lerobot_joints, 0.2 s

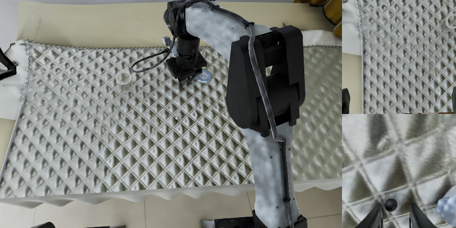R joints 19 138 117 -71 2 -4, 436 -89 18, -2 -3 -100, 38 -92 2, 27. L joints 13 78 97 -84 7 12, 276 278 293, 45 -1 -89, -1 -100 1, 98. Camera 57 -6 556, 44 -5 -90, -6 -100 3
{"right_j1.pos": 18.5, "right_j2.pos": 137.8, "right_j3.pos": 116.8, "right_j4.pos": -70.6, "right_j5.pos": 1.7, "right_j6.pos": -3.6, "right_grip.pos": 27, "left_j1.pos": 13.4, "left_j2.pos": 77.6, "left_j3.pos": 97.1, "left_j4.pos": -83.6, "left_j5.pos": 6.7, "left_j6.pos": 12.4, "left_grip.pos": 100}

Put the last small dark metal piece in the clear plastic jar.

{"right_j1.pos": 18.2, "right_j2.pos": 136.6, "right_j3.pos": 116.2, "right_j4.pos": -70.1, "right_j5.pos": 0.5, "right_j6.pos": -5.0, "right_grip.pos": 26, "left_j1.pos": 13.4, "left_j2.pos": 77.6, "left_j3.pos": 97.1, "left_j4.pos": -83.6, "left_j5.pos": 6.7, "left_j6.pos": 12.4, "left_grip.pos": 100}
